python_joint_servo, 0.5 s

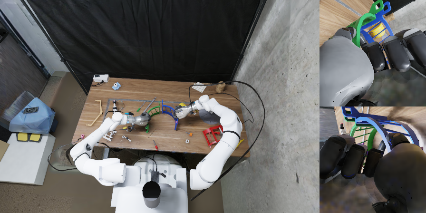R joints 48 -40 -143 -74 -84 1 -62, 561 -117 143, 66 41 -63, 48 -87 -6, 6, tips -65 -155 226, -65 -167 226, -31 -138 134, -12 -143 127, 7 -146 125. L joints 28 63 50 -102 131 -7 46, 540 115 128, 90 -26 -34, -26 -96 4, 7, tips -47 162 216, -48 177 217, -18 147 127, 0 153 117, 17 159 112. Camera -125 -11 1378, 51 2 -86, 5 -100 1
right.servo_j([0.831, -0.696, -2.499, -1.294, -1.470, 0.025, -1.079])
right.gripper.move(0.006)
right.move_thumb(-0.065, -0.155, 0.226)
right.move_index(-0.065, -0.167, 0.226)
right.move_middle(-0.031, -0.138, 0.134)
right.move_ring(-0.012, -0.143, 0.127)
right.move_little(0.007, -0.146, 0.125)
left.servo_j([0.483, 1.095, 0.873, -1.781, 2.280, -0.125, 0.808])
left.gripper.move(0.007)
left.move_thumb(-0.047, 0.162, 0.216)
left.move_index(-0.048, 0.177, 0.217)
left.move_middle(-0.018, 0.147, 0.127)
left.move_ring(0.000, 0.153, 0.117)
left.move_little(0.017, 0.159, 0.112)

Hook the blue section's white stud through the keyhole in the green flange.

right.servo_j([0.829, -0.688, -2.491, -1.312, -1.459, 0.025, -1.059])
right.gripper.move(0.000)
left.gripper.move(0.000)
left.move_thumb(-0.047, 0.161, 0.216)
left.move_index(-0.047, 0.176, 0.217)
